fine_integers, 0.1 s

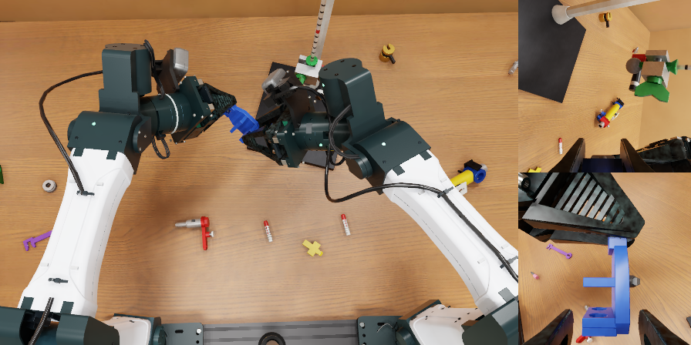R 325 38 275, 24 83 -50, 80 -47 -38, 44. L 369 83 286, 39 -75 -54, 9 -55 83, 23. Camera 34 43 928, 32 -1 -95, -3 -100 0
32489,3814,27510,-20256,-8929,-8199,4357,36902,8331,28649,21372,3259,3842,2347

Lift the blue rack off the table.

32491,3906,27387,-20250,-8932,-8204,4259,36903,8333,28639,21371,3256,3836,0
